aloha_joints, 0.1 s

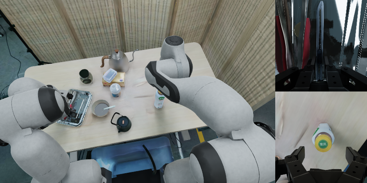R joints 9 -15 -1 -140 0 125 17, 444 -187 270, 0 0 -100, -81 -59 0, 70. L joints 11 16 9 -150 -9 165 -6, 396 405 25, -1 0 -100, -20 -98 0, 12. Camera -41 -26 1096, 48 -2 -88, -6 -100 -1
[0.189, 0.283, 0.151, -2.615, -0.160, 2.887, -0.096, 0.14, 0.151, -0.256, -0.009, -2.444, -0.002, 2.184, 0.296, 0.82]

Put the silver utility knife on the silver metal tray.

[0.189, 0.283, 0.151, -2.614, -0.161, 2.887, -0.097, 0.32, 0.152, -0.256, -0.010, -2.443, -0.002, 2.184, 0.296, 0.83]
